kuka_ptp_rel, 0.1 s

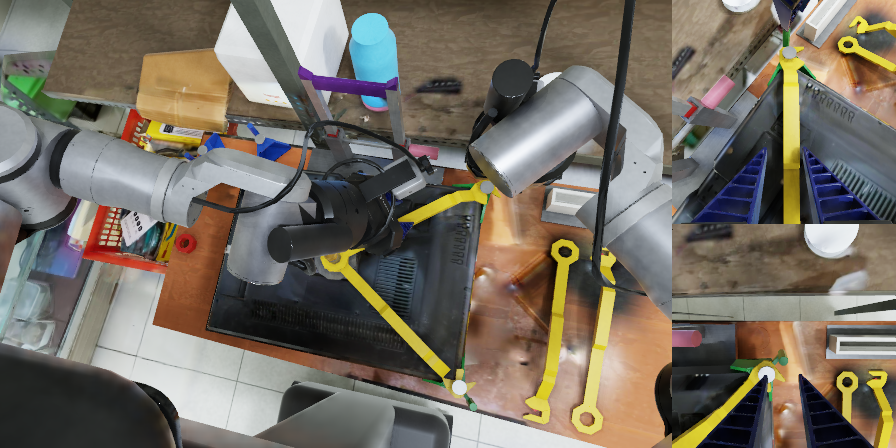R joints -56 -58 51 -94 -62 76 -43, 451 -253 158, 29 0 -96, -2 -100 -1, 33. L joints -86 33 -89 -105 45 51 35, 365 -108 171, 34 -46 -82, -82 -57 -2, 38. Camera 179 -173 854, 22 23 -95, 18 -96 -20

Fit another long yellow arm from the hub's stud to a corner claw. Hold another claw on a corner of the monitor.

R: PTP_REL {A1 2.27, A2 -2.00, A3 -0.60, A4 -2.76, A5 0.30, A6 -1.77, A7 0.76}
R: GRIP(33.9)
L: PTP_REL {A1 0.13, A2 1.48, A3 0.20, A4 -1.46, A5 -0.06, A6 0.66, A7 -0.57}
L: GRIP(37.7)
